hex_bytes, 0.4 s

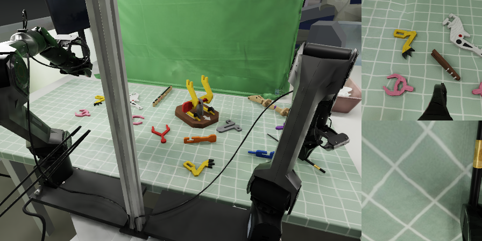R 409 512 589, 1 100 -1, -88 0 -48, 5. L -357 303 806, 14 66 74, 98 0 -19, 42. Camera 531, 0 54 84, 100 0 0

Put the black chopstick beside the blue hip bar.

80B7FC87A7E37F3814FFF80080080080080080091B
